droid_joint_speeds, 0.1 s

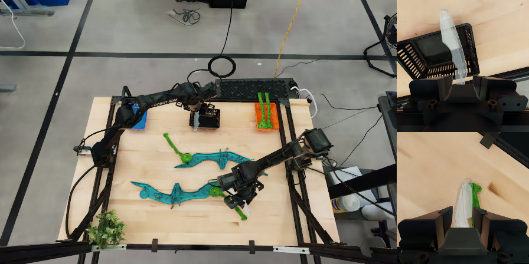R joints 19 105 60 -41 -35 76, -197 -197 50, -54 -16 -82, -52 83 18, 26. L joints 28 134 120 -64 -15 -44, 254 23 99, 31 -9 -95, 31 95 1, 34. Camera -299 12 1035, 42 0 -91, 1 -100 1

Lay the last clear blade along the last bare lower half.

[-0.01, 0.04, -0.03, 0.07, 0.00, -0.01, 1.00, -0.01, -0.01, -0.03, 0.09, -0.05, -0.21, 0.57]
